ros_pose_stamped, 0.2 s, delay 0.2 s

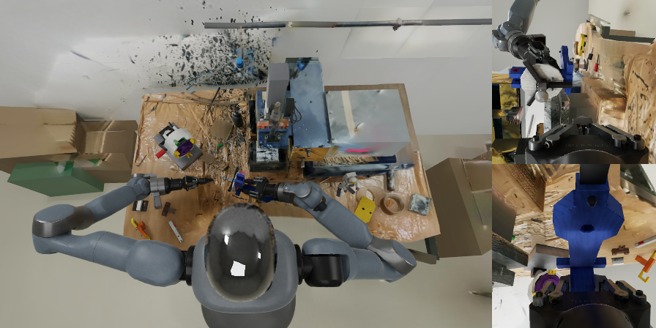R 311 15 187, 29 81 -50, -94 34 0, 34. L 346 143 156, 17 -97 -18, -7 17 -98, 0. Camera -16 -15 1283, 36 1 -93, -1 -100 -1
right_pose: {position: {x: 0.3106, y: 0.0150, z: 0.1869}, orientation: {x: -0.500, y: 0.709, z: 0.287, w: 0.407}}
right_gripper: {position: 0.0339}
left_pose: {position: {x: 0.3461, y: 0.1432, z: 0.1558}, orientation: {x: -0.083, y: 0.764, z: -0.638, w: 0.043}}
left_gripper: {position: 0.0000}

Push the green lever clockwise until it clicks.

right_pose: {position: {x: 0.3190, y: 0.0327, z: 0.1796}, orientation: {x: -0.486, y: 0.720, z: 0.275, w: 0.413}}
right_gripper: {position: 0.0179}
left_pose: {position: {x: 0.3565, y: 0.1574, z: 0.1659}, orientation: {x: -0.105, y: 0.777, z: -0.618, w: 0.059}}
